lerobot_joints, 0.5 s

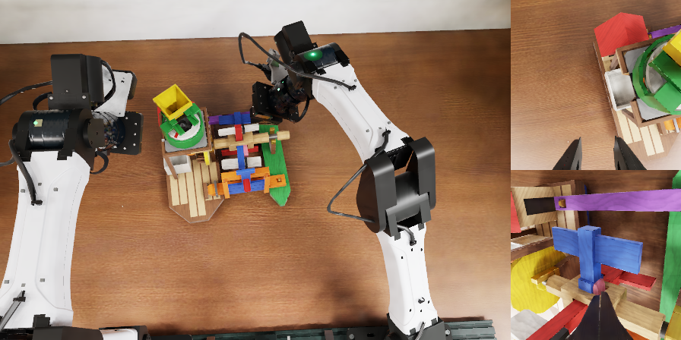R joints 20 137 123 -62 -32 22, 455 12 121, -1 57 -82, 5 -82 -57, 0. L joints -1 87 86 -61 3 7, 368 240 254, 47 -5 -88, -14 -99 -1, 21. Camera 19 32 914, 37 -2 -93, -4 -100 0
{"right_j1.pos": 19.8, "right_j2.pos": 137.0, "right_j3.pos": 123.2, "right_j4.pos": -62.3, "right_j5.pos": -32.0, "right_j6.pos": 22.1, "right_grip.pos": 0, "left_j1.pos": -0.5, "left_j2.pos": 86.9, "left_j3.pos": 86.1, "left_j4.pos": -60.8, "left_j5.pos": 2.6, "left_j6.pos": 7.1, "left_grip.pos": 22}

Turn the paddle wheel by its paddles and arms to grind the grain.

{"right_j1.pos": 20.7, "right_j2.pos": 133.8, "right_j3.pos": 122.2, "right_j4.pos": -61.4, "right_j5.pos": -31.7, "right_j6.pos": 22.4, "right_grip.pos": 0, "left_j1.pos": 0.2, "left_j2.pos": 85.5, "left_j3.pos": 81.9, "left_j4.pos": -58.9, "left_j5.pos": 3.5, "left_j6.pos": 7.7, "left_grip.pos": 23}
